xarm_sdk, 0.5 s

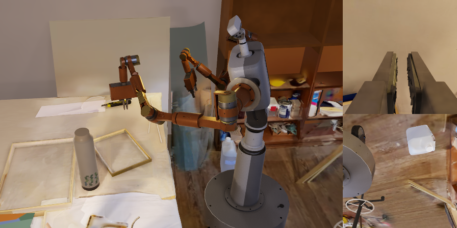R 436 -456 -97, -31 -1 -95, 1 -100 1, 84. L 740 105 96, 1 1 -100, -87 -49 -1, 6. Base. Camera 98 1754 1246, 18 -80 -56, -97 -22 0
right.set_servo_cartesian([436.1, -455.6, -97.0, 179.4, 18.0, 0.1])
right.set_gripper_position(847)
left.set_servo_cartesian([739.7, 104.8, 95.6, -179.4, 0.1, -60.6])
left.set_gripper_position(64)
base.move(0.0, 0.0, 0.0)

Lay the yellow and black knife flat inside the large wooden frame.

right.set_servo_cartesian([435.9, -455.8, -96.9, 179.3, 18.0, 0.0])
left.set_gripper_position(56)
base.move(8.9, -6.4, -2.9)
